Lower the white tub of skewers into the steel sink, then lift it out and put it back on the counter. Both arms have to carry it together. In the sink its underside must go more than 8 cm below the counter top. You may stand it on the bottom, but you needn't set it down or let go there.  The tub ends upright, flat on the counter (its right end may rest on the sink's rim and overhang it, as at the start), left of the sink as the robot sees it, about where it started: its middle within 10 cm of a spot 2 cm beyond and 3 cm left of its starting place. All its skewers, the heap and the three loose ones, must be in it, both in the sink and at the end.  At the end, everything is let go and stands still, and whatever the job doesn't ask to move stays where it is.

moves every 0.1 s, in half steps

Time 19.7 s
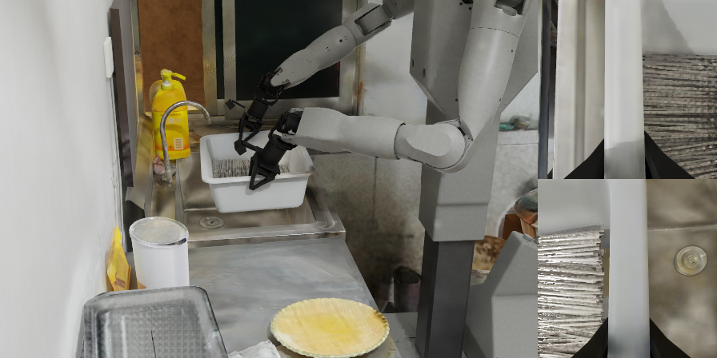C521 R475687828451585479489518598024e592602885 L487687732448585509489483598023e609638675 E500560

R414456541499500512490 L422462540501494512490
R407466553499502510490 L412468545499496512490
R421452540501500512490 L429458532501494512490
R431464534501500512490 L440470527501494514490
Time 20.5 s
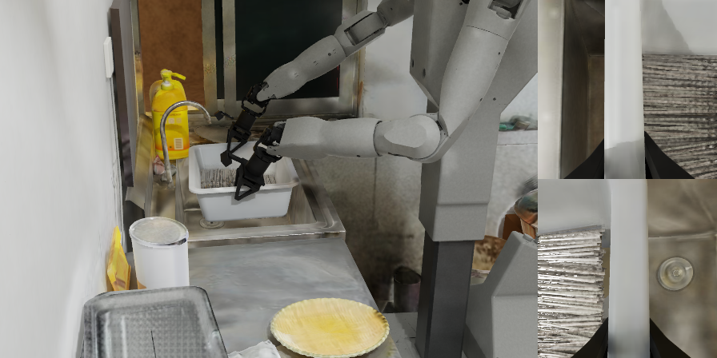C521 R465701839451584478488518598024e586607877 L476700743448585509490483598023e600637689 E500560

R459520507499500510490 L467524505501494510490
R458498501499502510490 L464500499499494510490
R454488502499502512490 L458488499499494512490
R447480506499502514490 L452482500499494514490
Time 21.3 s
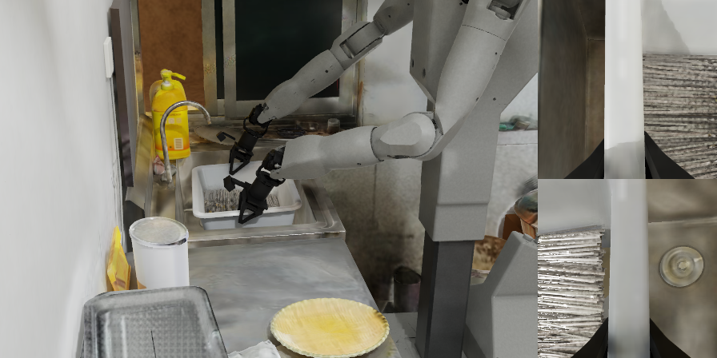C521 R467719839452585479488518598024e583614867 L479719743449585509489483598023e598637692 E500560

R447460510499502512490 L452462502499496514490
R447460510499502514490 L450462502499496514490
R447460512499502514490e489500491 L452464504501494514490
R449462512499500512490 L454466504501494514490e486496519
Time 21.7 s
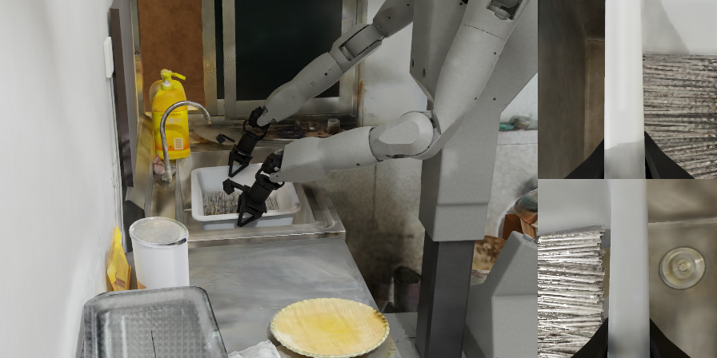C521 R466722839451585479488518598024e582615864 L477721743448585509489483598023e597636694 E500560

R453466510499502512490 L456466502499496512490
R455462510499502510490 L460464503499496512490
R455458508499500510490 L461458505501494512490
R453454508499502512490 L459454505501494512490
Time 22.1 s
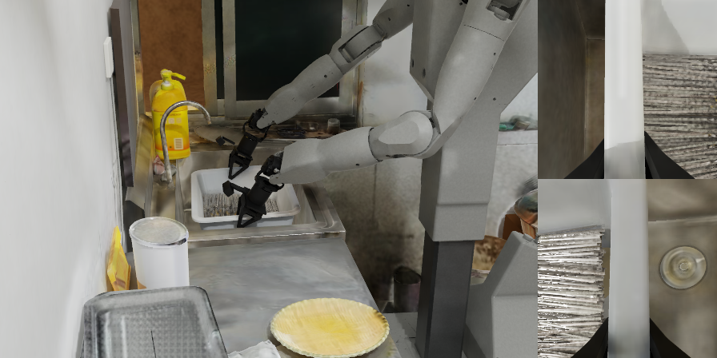C521 R466723839452585479488518598024e582616863 L478723743449585509489483598023e597637695 E500560

R453450508499502512490 L457454505501494512490
R453450510499502512490 L457452505501496514490
R453450510499502512490 L458452503501496514490
R453450510499502512490 L457452505501496512490
R453450510499502512490 L457452509501496512490
R453432510499502512490 L457432509501496514490
R453414512499502512490 L457414507501496514490
R457390511499500512490 L459386509499496512490
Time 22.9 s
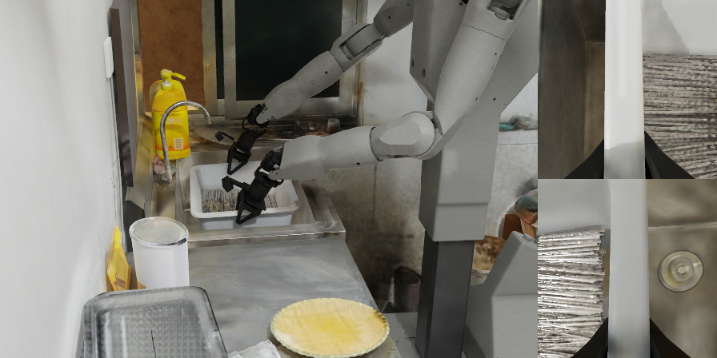C521 R465717839451584479488517598024e583614866 L477717743448585509489483598023e598637694 E500560

R461374509499502510490 L463370507501496512490
R467358509499502510490 L467354507501496512490
R467350511497500510490 L469346510501498512490
R476352494497500508490 L477348490501498510490e512504495
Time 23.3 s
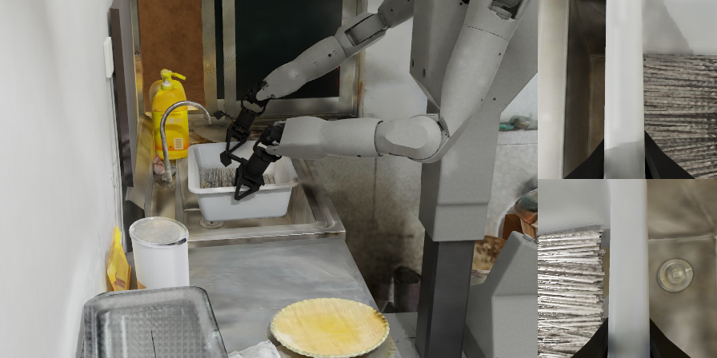C521 R464697838451584479488517598024e587608876 L476697743448585509489483598023e601638689 E500560

R482356476499500508490e521476538 L483354468501496510490e517506489
R501394458499500510490e526492524 L505394458501496510490
R520440449497500510490 L520432449501496510490
R537466445498500506490 L537460443499496508490
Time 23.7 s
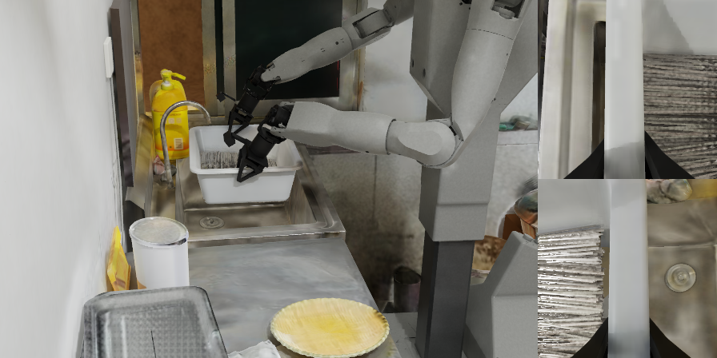C521 R468683830449583479488517598024e592606882 L480683734446584509489483598023e607639685 E500560

R523476466 L523470466
R509468465498500506490 L511464463501496508490
R500454456499500510490 L502452448501496510490
R501446436497500512490 L506444434501496512490
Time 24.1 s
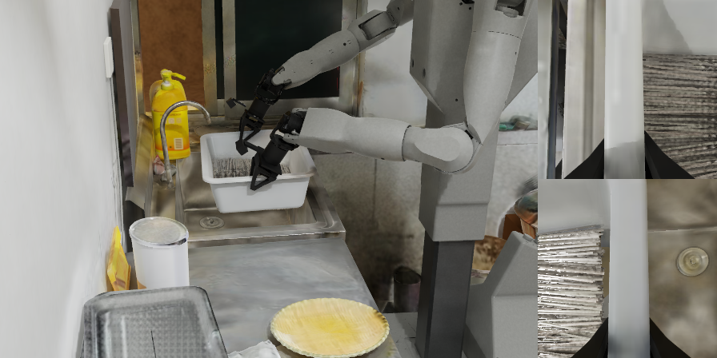C521 R477685822451584480488517598024e596608882 L489685726447585509489483598023e616641677 E500560

R492454453497500510490 L494450451501496512490
R482462450497500508490 L488458449501494510490
R477464442497498508490 L485462437501494508490e502484448
R472458425497498508490 L484456424501494510490e503480436
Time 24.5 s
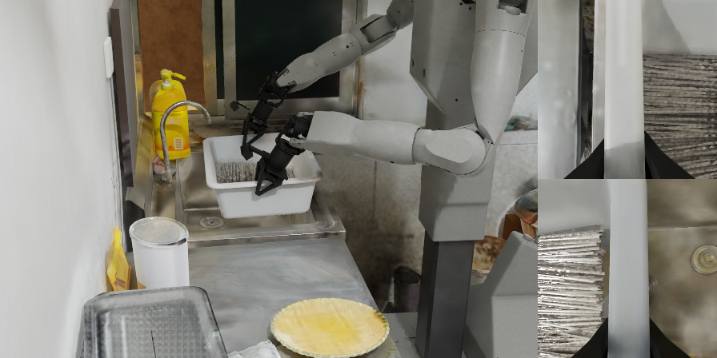C521 R480685812451585479488517598024e595611879 L492686716448585509488482598023e620639669 E500560

R469456439497498510490 L479452438499494512490
R463452441497496510490 L479450440499492512490
R461450437499496510490 L481452434499490512490
R460452424499494510490 L486456425501488510490
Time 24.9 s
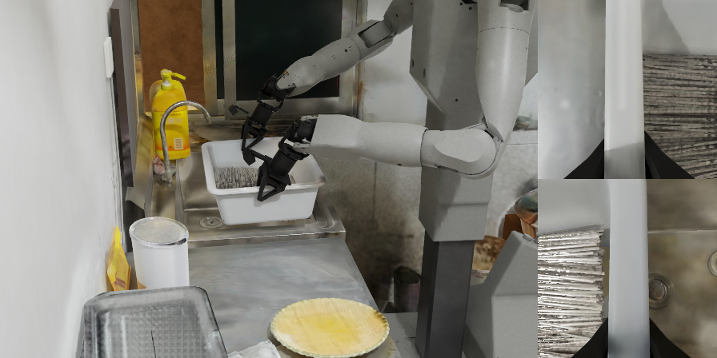C521 R479685800451584478485517597024e592614873 L494685705447585508486482597023e623637661 E500560

R465456443497496510490 L483456440499492510490e502480452
R461456443497494508490 L481456442499490510490e498476452
R453454436499494508490 L479454438501490512490
R447450421499492510490 L477452424499488512490
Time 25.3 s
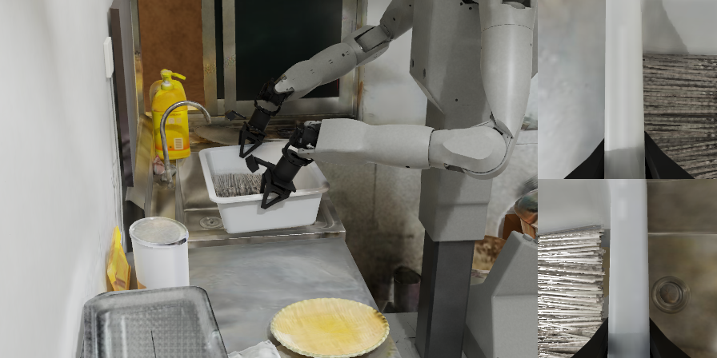C521 R478685789453585476481517597024e588617866 L496685694448585506482482597023e626634653 E500560

R453450442497494512490 L473450441499490512490
R453452444497494510490 L477454444499490512490
R453454436499492508490 L483458440499488510490
R451454421499490508490 L486460429501486510490e508478459
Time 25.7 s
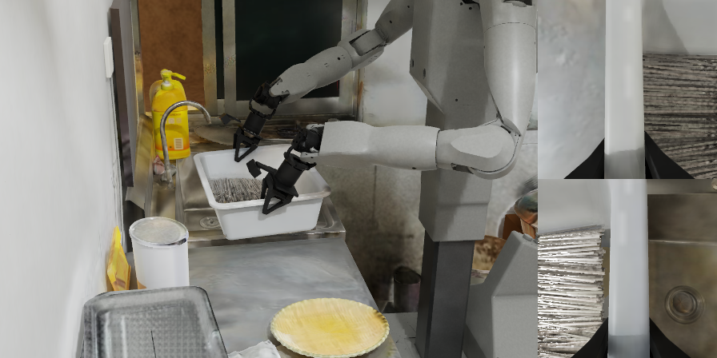C521 R474685778454585473477517596024e583619859 L497685684447585503477482596023e629632649 E500560

R455454444499494510490 L481456442499488512490e499478462
R453450442497494510490e454488470 L477452440497488512490
R450450431497492510490e449484463 L479452438499488512490
R445448421499490510490 L482454430499486512490
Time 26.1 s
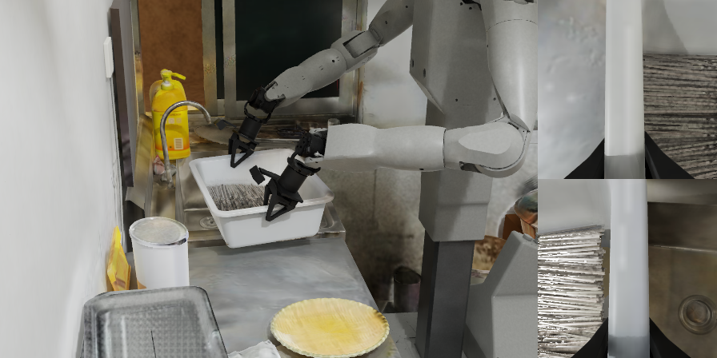C521 R471685766455584471472518594024e577619852 L499685674447585500472482595023e631629643 E500560

R451448444499494510490 L479454444499488512490
R453450440497494510490 L479452440497488510490
R452450430497492508490 L483456438499488510490
R449452419497490508490 L486458429499486510490
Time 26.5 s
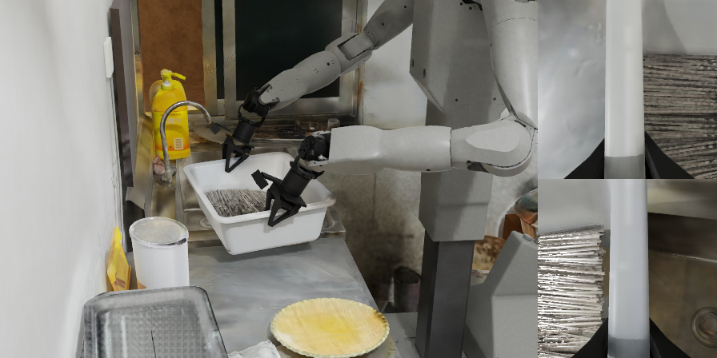C521 R468685756457585468467518593024e571619844 L500684665447585498468483593023e634627640 E500560

R455450440499494510490e455478464 L481458440499488512490
R453448438497494510490e455476464 L479456440497488512490
R450446429497492510490 L481454438497488512490
R448448429499492510490 L482456432499488510490
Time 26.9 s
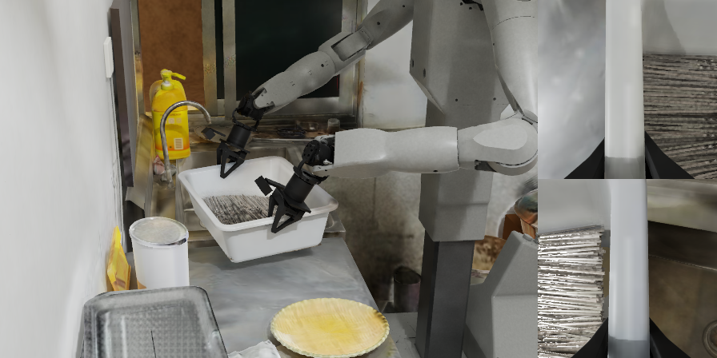C521 R465685745459584466462518591024e565617836 L502684656447585495463483591023e636625637 E500560

R449448417497492510490 L483456422497486510490
R449448413497492510490 L483456420497486510490
R453446436499494510490 L481458440497488510490
R457452440499496510490 L481464442497490510490
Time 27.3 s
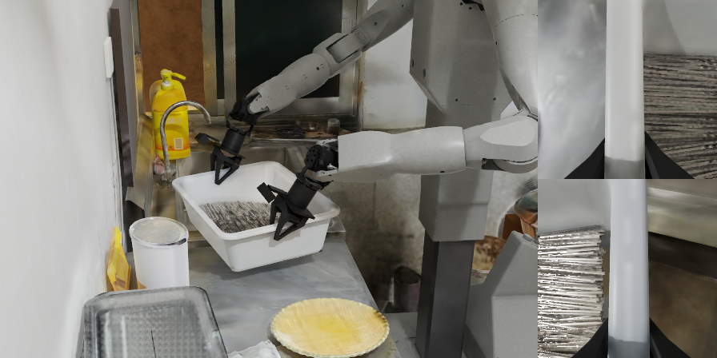C521 R462685732460584464458518589024e560616825 L503684645448585492458483589023e638623634 E500560

R458458432497494510490e462470449 L481470440497490512490
R459476444497496510490e464472453 L481484444497490510490
R460482454497498510490 L480492452497492510490
R464486471497498508490 L477494468497494510490
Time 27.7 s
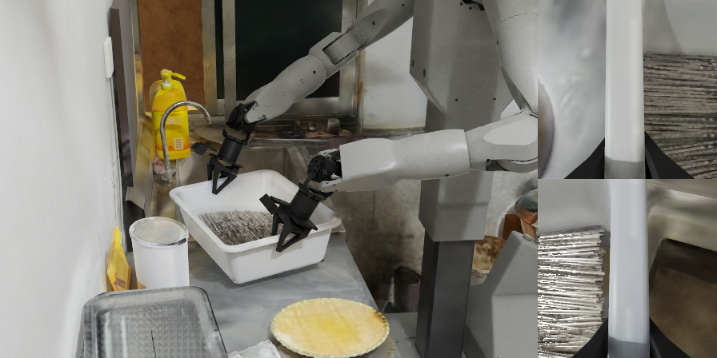C521 R461690725461584463455518588024e557614818 L505689639448585491456482588023e639623634 E500560

R468486481497500508490 L476496480497494510490
R469474487497500508490 L475482486497496510490
R473472490497500508490 L475478488497496510490
R477478490497500506490 L479480488497496506490
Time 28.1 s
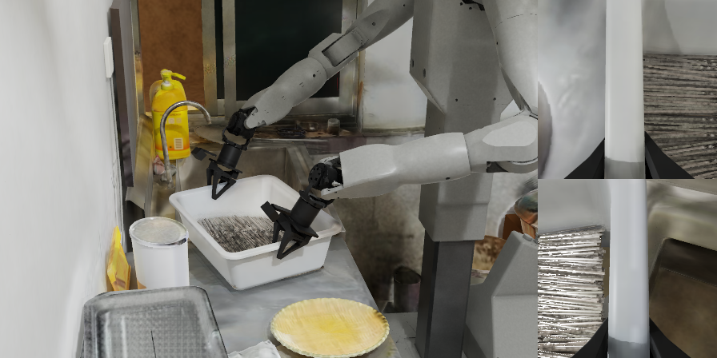C521 R461693725461584463455517587024e557614816 L505693639447585491455482588023e639623634 E500560

R481484492 L483486488497496506490
R480482494 L483484488497496506490
R487486493 L487486489
R489492493498500502490 L489490491
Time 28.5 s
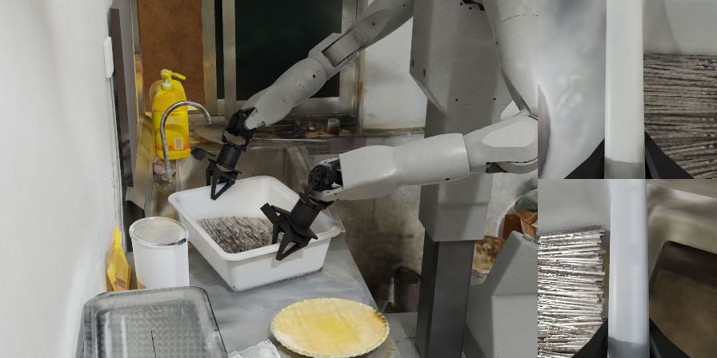C521 R460693724460584462454517587023e557614816 L504694639447584491455481587023e639624635 E500560

R490496495 L491494491498498502490
R492500497 L493498493
R494504497500500500490 L495500494
R496502498 L495498494
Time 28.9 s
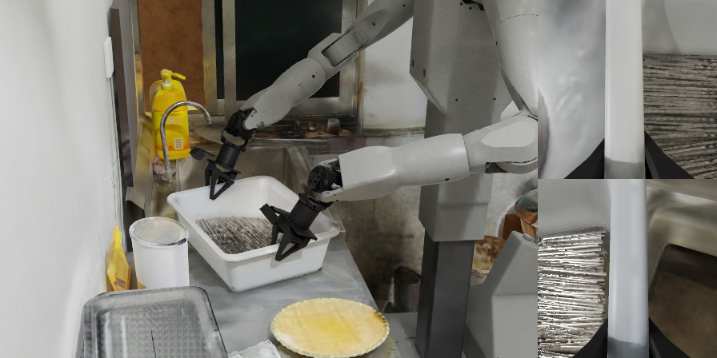C521 R459693724460583461454519587023e557614815 L504694638446584491455481587023e639624635 E500560

L494498495
L494496495
L494496497
L494496497
L494496497
L494496497
L496496498
L498498496
L499498494
L498498496
L498498496
L499498494
L498500496
L498500496
L498498496
L498498496
L498498496
L498498496
L498498496
L498498496
L498498496
L498498496
L498500496
L498500496
R500500500500500500540 L498498498500500500540
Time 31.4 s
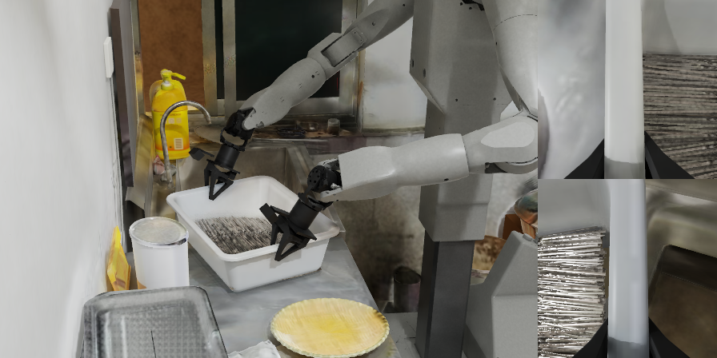C521 R459693724459583462454517587026e556614815 L504694638446584489455482588026e638624635 E500560

R500502500500500500540 L498498498500500500540
R504502496498500498540 L497498506504500500540
R515506489495500494526 L504508520510502499526
R521512486493498491512 L508512525512504499512
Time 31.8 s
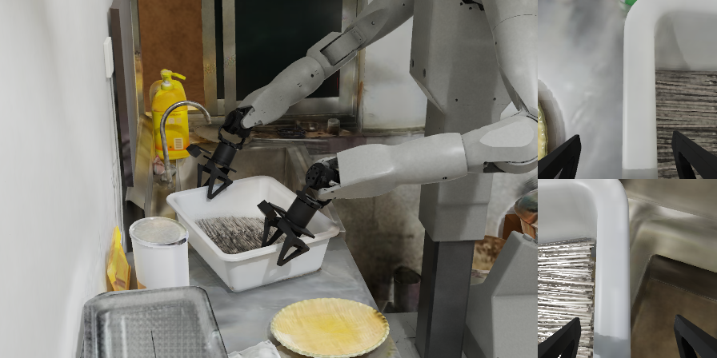C521 R455691726456583465454513588073e556613814 L502691634445582484453486587073e638624635 E500560

R523512486493498491500 L508514527512504499505
R523512488495498492500 L510514525512504497500
R523512488495498492500 L508514527512504497500
R523512488493498491500 L508514527512504497500
R525488492493498491500 L516488525512504499500
R528462496493498491500 L522464524512504497500
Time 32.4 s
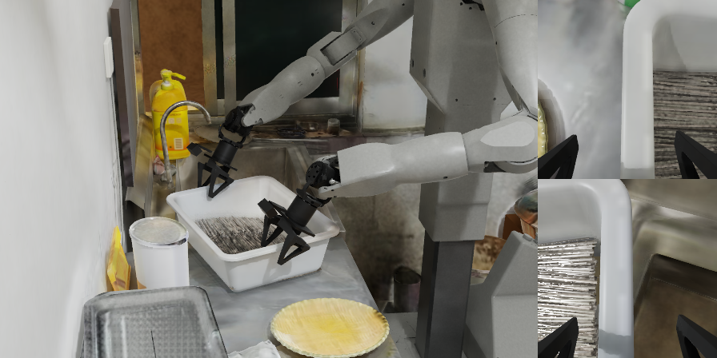C521 R456688725456583465454513588075e556613817 L502688634445582484453485587075e639623634 E500560

R535434511493498493500 L534434525510504497500
R542422524495498494500 L546422526510504497500
R554428529495498492500 L557430539512508497500
R564444528495498490500 L562446544510508497500
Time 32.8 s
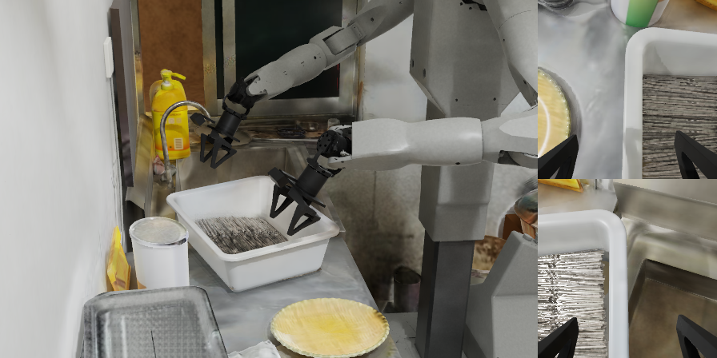C521 R459668731454582465456513589075e557611829 L509669634444581483452485586075e646618629 E500560

R567470520495496490500 L560468543510506495500
R565488514495494490500e511490557 L554486545512506495500
R548504504495496490500e503488538 L535502539512508497500
R528510498495496492500 L521514530510508495500
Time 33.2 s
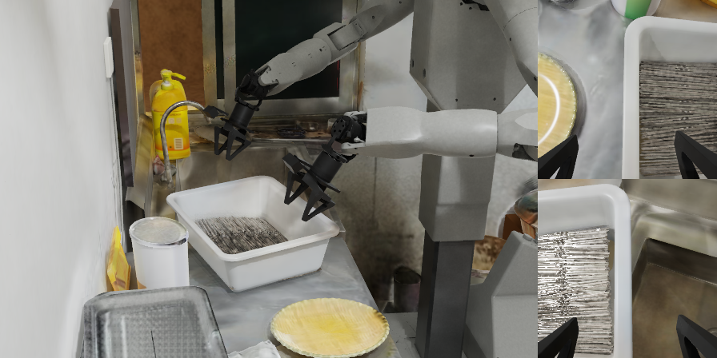C521 R467666735457583465455514588075e559610838 L516664637445582484453485587075e652615626 E500560

R508500495494498495500 L512516523510506495500
R515504487493498493500 L508514527510504497500
R521510488493498491500 L508514527512504497500
R523514486495496492500 L508514527512506497500
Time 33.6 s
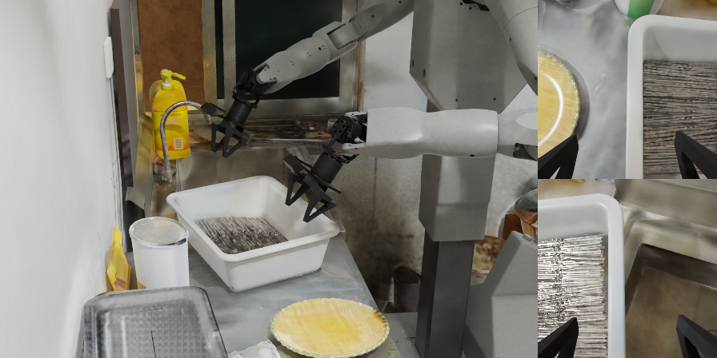C521 R465664736456583465455513589075e558610838 L516664637446582483452486587075e653615626 E500560

R523512486495496492500 L508514527512506497500
R523512486493496491500 L508514527512506497500
R523512488493496491500 L506514527512506497500
R523514486495496492500 L506514527512506497500
R523512486495496492500 L508514527512506497500
R523512486495496492500 L508514529512506499500
R523512486495498492500 L508514529512506497500
R521512486493498491500 L506512527510506497500
R523512486493496491500 L506512527510506497500
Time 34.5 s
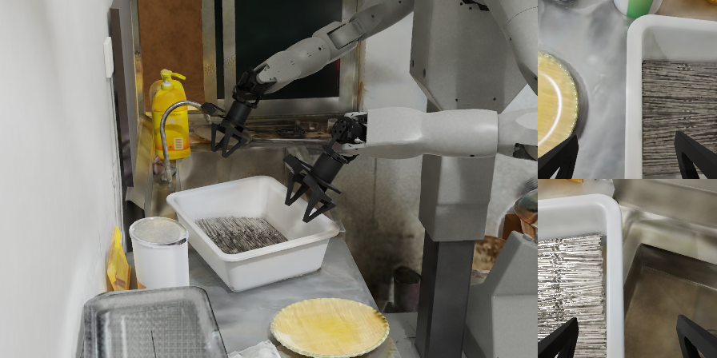C521 R465664736455583466456513589075e558610838 L516664637445582484453486587075e653615626 E500560

R523512486495496492500 L508514527512504497500
R523512486495496492500 L508512527512504497500
R523514486493496491500 L508514527512506497500
R523512486493496491500 L508514527512506497500
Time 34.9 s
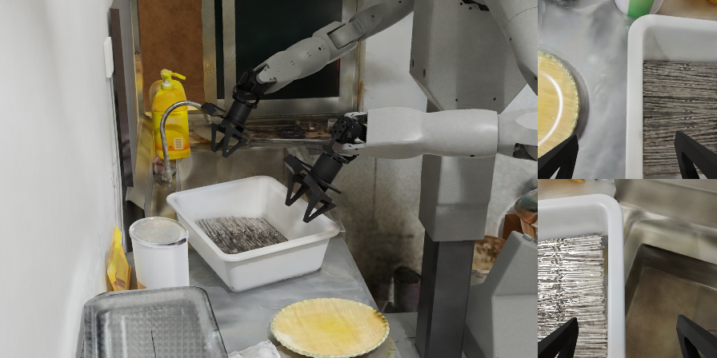C521 R465664736456583466456513589075e558610838 L516665637445582483452486587075e653615626 E500560

R523514486495496492500 L508514527510506497500
R523514486495496492500 L508514527510506497500
R523512486495496492500 L508514529512506497500
R523512488495498492500 L506512527512506497500
R523512486493498491500 L508514527512506497500
R523514486493496491500 L508512527510506497500
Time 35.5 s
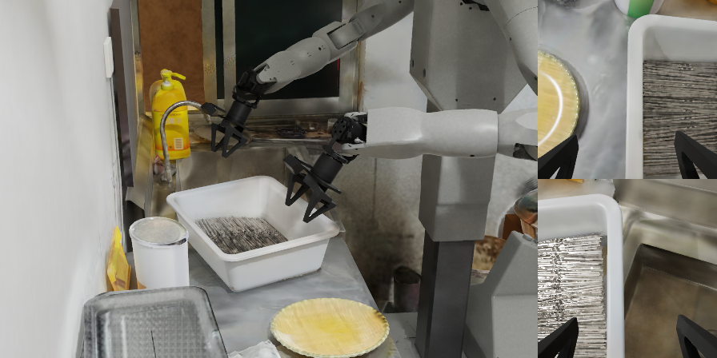C521 R465664736455583466456513589075e558610838 L516665637445582483452486587075e653615626 E500560

R523512486495496492500 L508514527510506497500
R523512486495496492500 L508514529512506497500
R523512486495496492500 L508514527512506497500
R523512486493496491500 L508514527512506497500
R523512486493496491500 L508514527510506497500
R523514486495496492500 L508514527510506497500
R523514486495496492500 L508512527512504497500
R523512486495496492500 L508512527512506497500
R523512488495496492500 L508514529512506497500
R523512486493496491500 L508514527512506497500
R521512488493498491500 L506514527512506497500
R523512486495498492500 L508514527510506497500
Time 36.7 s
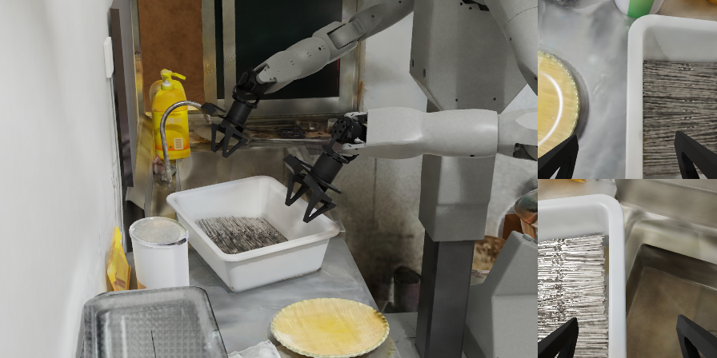C521 R465664736456583466456513589075e558610838 L516665637445582483452486587075e653615626 E500560

R523514486495496492500 L508514529510506497500
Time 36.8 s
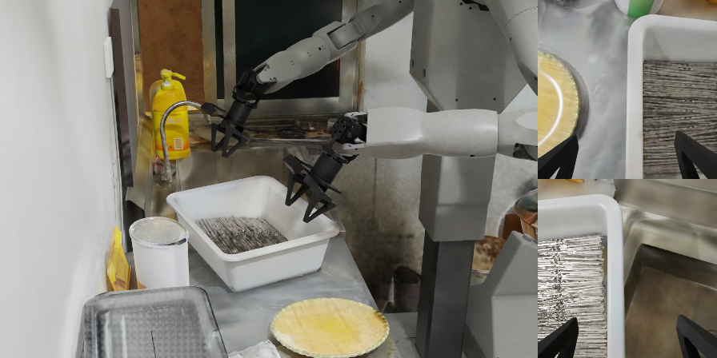C521 R465664736455583466456513589075e558610838 L516665637445582483452486587075e653615626 E500560

done
